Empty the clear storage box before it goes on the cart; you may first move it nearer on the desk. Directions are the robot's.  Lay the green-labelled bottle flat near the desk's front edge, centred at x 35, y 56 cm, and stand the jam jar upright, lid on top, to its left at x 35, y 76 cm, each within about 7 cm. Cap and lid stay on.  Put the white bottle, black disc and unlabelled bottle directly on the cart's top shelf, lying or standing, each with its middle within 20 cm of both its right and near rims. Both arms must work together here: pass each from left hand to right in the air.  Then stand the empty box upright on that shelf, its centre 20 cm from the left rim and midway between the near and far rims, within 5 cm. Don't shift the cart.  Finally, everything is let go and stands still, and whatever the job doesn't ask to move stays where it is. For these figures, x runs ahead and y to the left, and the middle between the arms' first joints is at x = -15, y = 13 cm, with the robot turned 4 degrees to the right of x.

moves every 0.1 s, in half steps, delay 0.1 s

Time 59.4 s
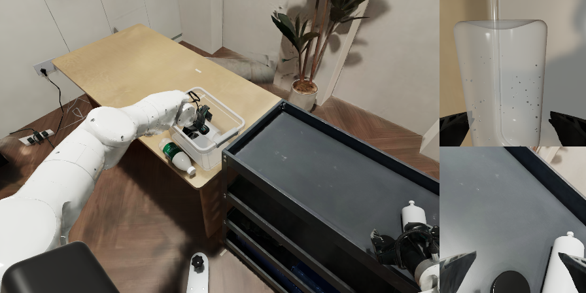C550 R605657318515562577594466509074e528647239 L483697442526585545436550442062e438606347

L500502500500500500487
L500502497500500500488
L499502499500500500488
hold
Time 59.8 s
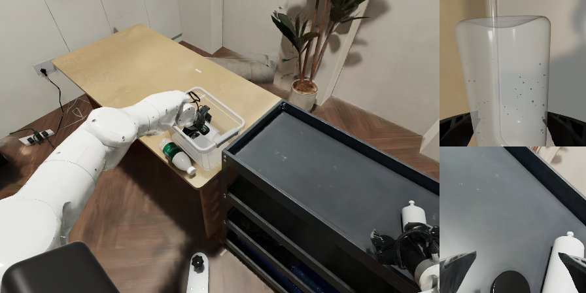C550 R605657318515562577594466509074e528647239 L483697442526585545436550442056e438606347

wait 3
L500472500
L500444500
R483492514504494487500 L497396506
R465482527509488475500e477522469 L494368508
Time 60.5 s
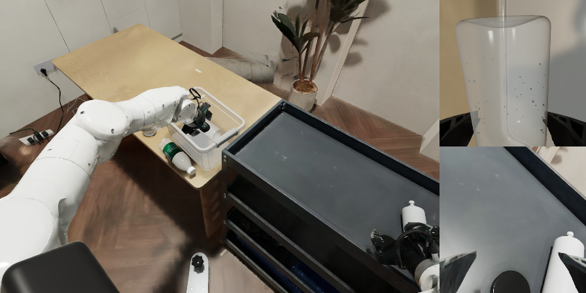C550 R605657318516561577593464509074e527648239 L483691441525586544435549442056e434601348

R435470548517478458500e456534456 L497350511
R419464558520470441500 L497350508
R402460566524466436500 L509352492499498499490
R401456568526464435500 L523354477496496499490
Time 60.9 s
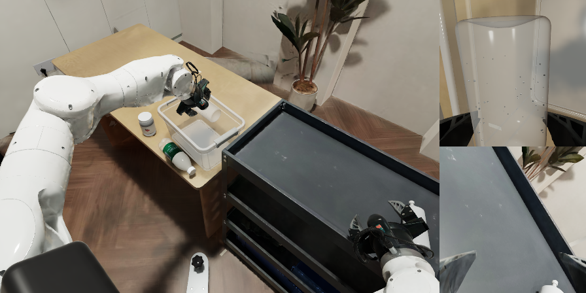C550 R592649328520544588572433517074e518653232 L483664441524587544435548441056e424587349

R399460569524464436500 L561398439487494501490e499474499
R397462572523466435500 L588444404482492504490e523490503
R392472576521468439500 L602482382476494507490
R387478582520470443500 L602482379475494508490
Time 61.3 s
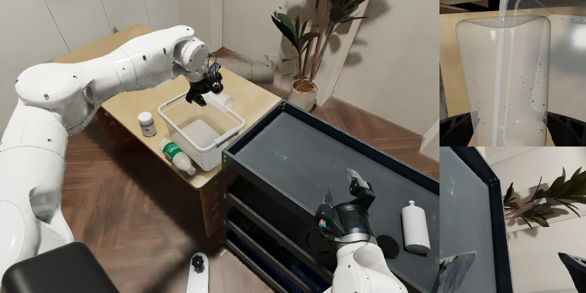C550 R571639344512517598526405514074e513656226 L494647427519591535438539432056e425581349

R384488585517472452500 L609470383479494507490
R384492587516474456500e530492516 L609470383479494507490
R401496576513480462500e531490520 L596476393480496506490
R415500565510482468500 L587478408483496506490
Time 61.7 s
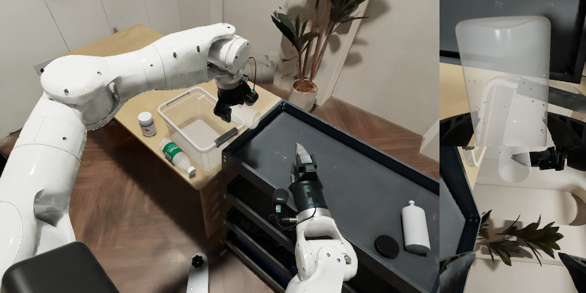C550 R547636361497502600489401502074e515655227 L514643403512597520442523422056e437578349

R443500545507488479500 L558484437489496503490
R463500531504492487500 L544486456493498501490
R482500516503496494500 L517492480
R493498504 L507494493
